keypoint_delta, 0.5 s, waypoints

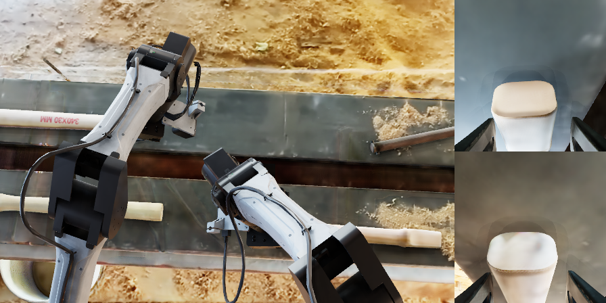R 99 1043 199, 38 93 -3, 6 0 100, 53. L -176 1040 403, -37 93 1, -6 -1 -100, 54. Camera 1065, 0 95 32, 100 0 0

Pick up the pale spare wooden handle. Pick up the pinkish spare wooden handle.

R501506496501499511501499489 L496506501502500511500499490
